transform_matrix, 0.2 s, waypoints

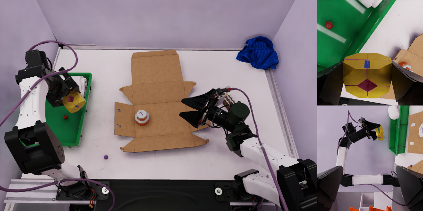R 252 -80 226, 56 83 1, 1 1 -100, 92. L 334 374 170, 47 1 -89, 58 -76 30, 72. Camera -178 9 943, 52 1 -85, 1 -100 0
right matrix: 0.830 0.006 0.558 0.252 -0.558 0.010 0.830 -0.080 0.000 -1.000 0.012 0.226; gripper: 0.092
left matrix: 0.667 0.582 0.465 0.334 0.654 -0.757 0.009 0.374 0.357 0.298 -0.885 0.170; gripper: 0.072

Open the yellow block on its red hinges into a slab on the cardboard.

right matrix: 0.745 -0.022 0.667 0.253 -0.667 0.002 0.745 -0.070 -0.018 -1.000 -0.013 0.222; gripper: 0.093
left matrix: 0.588 0.526 0.614 0.340 0.748 -0.642 -0.166 0.302 0.307 0.557 -0.772 0.176; gripper: 0.031
